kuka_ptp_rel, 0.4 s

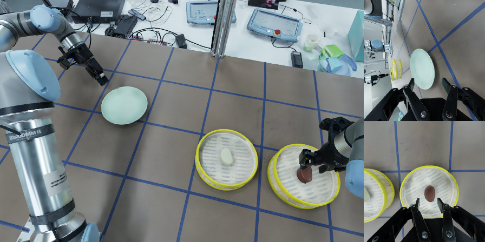R joints 72 -88 122 -125 -90 -18, 459 -378 112, 0 0 -100, 1 -100 0, 56. L joints -62 -144 -52 -119 66 248, 659 445 75, -38 -66 -65, 32 56 -76, 80. Camera 154 -10 785, 49 11 -87, 23 -97 1

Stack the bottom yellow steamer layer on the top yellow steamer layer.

R: PTP_REL {A1 13.99, A2 3.81, A3 -1.26, A4 -2.51, A5 -0.28, A6 13.99}
R: GRIP(55.9)
L: PTP_REL {A1 -0.06, A2 0.00, A3 0.00, A4 0.00, A5 0.00, A6 0.00}
L: GRIP(80.0)
